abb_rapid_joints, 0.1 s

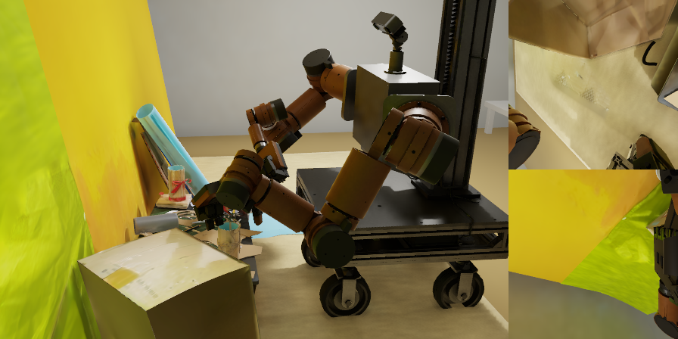R joints 151 -94 40 75 68 -54 36, 444 74 275, 88 44 20, 45 -89 -3, 0, tips -100 -87 134, -86 -94 126, -43 -75 98, -38 -90 42, -19 -109 35. L joints -116 -79 -112 97 -50 -93 -139, 447 225 184, -51 31 -81, 76 -27 -58, 151, tips -95 46 167, -181 205 115, -158 229 110, -37 91 42, -19 109 34. Camera 561 1713 911, -10 -93 -34, -99 10 0
T_ROB_R: MoveAbsJ [151.5,-93.9,40.4,75.2,68.0,-53.5,35.7], vmax, fine, tool0;
T_ROB_R: g_MoveTo 0.0;
T_ROB_R: Set_thumb [-99.5,-87.4,133.6];
T_ROB_R: Set_index [-85.9,-93.7,125.6];
T_ROB_R: Set_middle [-43.3,-75.5,98.5];
T_ROB_R: Set_ring [-37.5,-90.4,41.8];
T_ROB_R: Set_little [-18.6,-108.8,35.5];
T_ROB_L: MoveAbsJ [-115.6,-79.1,-112.2,97.5,-50.4,-93.4,-139.4], vmax, fine, tool0;
T_ROB_L: g_MoveTo 150.7;
T_ROB_L: Set_thumb [-94.9,46.1,166.9];
T_ROB_L: Set_index [-181.1,205.0,114.7];
T_ROB_L: Set_middle [-157.7,228.7,109.5];
T_ROB_L: Set_ring [-37.1,90.6,42.1];
T_ROB_L: Set_little [-19.0,109.4,33.7];

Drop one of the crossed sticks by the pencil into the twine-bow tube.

T_ROB_R: MoveAbsJ [152.1,-94.7,40.3,73.5,68.7,-53.2,34.9], vmax, fine, tool0;
T_ROB_R: Set_thumb [-99.5,-87.1,134.1];
T_ROB_R: Set_index [-85.8,-93.8,126.3];
T_ROB_R: Set_middle [-43.3,-75.2,97.7];
T_ROB_R: Set_ring [-37.6,-90.6,42.0];
T_ROB_R: Set_little [-18.8,-109.0,35.3];
T_ROB_L: g_MoveTo 150.0;
T_ROB_L: Set_thumb [-94.4,46.6,166.6];
T_ROB_L: Set_index [-181.2,205.0,114.5];
T_ROB_L: Set_middle [-157.9,228.6,108.8];
T_ROB_L: Set_little [-18.9,109.5,34.1];
